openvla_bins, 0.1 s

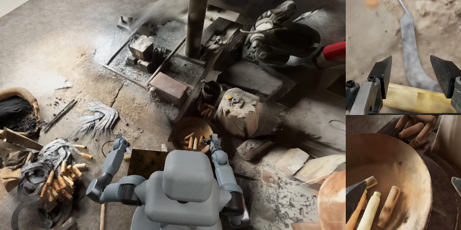R 297 164 1548, -4 -40 92, 100 -6 2, 101. L -404 268 1642, -12 20 97, 93 -31 18, 49. Camera 1639, 1 -50 -87

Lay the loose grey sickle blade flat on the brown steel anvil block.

128 128 128 128 128 128 255 128 128 128 128 128 129 120
